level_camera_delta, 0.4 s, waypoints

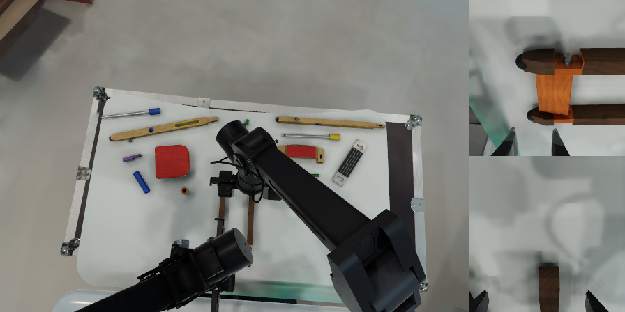R 34 738 75, -2 98 -20, 100 1 -6, 67. L -6 697 -72, 30 95 -3, 7 1 100, 24. Camera 759, 0 98 22, 100 0 0

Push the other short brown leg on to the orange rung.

R491502499499500499512 L500500500500500500499
